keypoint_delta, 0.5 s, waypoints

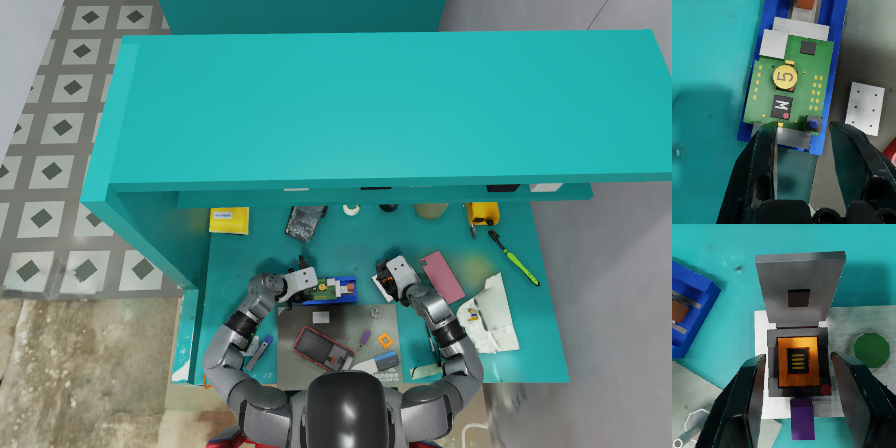R 162 1126 318, -30 82 49, 86 0 51, 37. L -59 1117 287, 54 83 12, 22 0 -98, 29. Camera 1188, 1 92 39, 100 -1 0

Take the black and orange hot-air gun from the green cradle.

R500500500504500502496500498 L442490438508496551457495556
